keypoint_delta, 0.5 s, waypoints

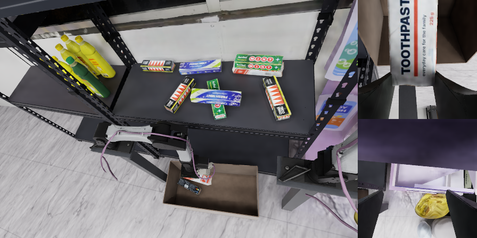R 523 510 208, 21 54 81, 97 -3 -24, 87. L -315 1122 326, -17 98 -6, -9 -8 -99, 49. Camera 732, -26 82 51, 95 30 0

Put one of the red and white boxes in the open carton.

R500500500495500501504500499 L492562519509506553501496468
